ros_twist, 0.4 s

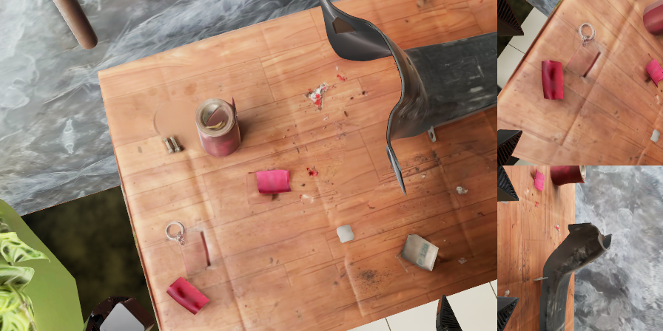R 271 -332 158, 93 27 -26, 28 -96 1, 103. L 210 135 67, 37 -35 -86, -67 -74 1, 103. Camera 208 -6 944, 29 0 -96, -1 -100 0

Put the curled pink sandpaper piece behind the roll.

right_twist: {linear: {x: 0.000, y: 0.000, z: 0.000}, angular: {x: 0.00, y: 0.00, z: 0.00}}
right_gripper: {position: 0.103}
left_twist: {linear: {x: 0.053, y: -0.055, z: -0.016}, angular: {x: 0.31, y: 0.37, z: 0.03}}
left_gripper: {position: 0.086}
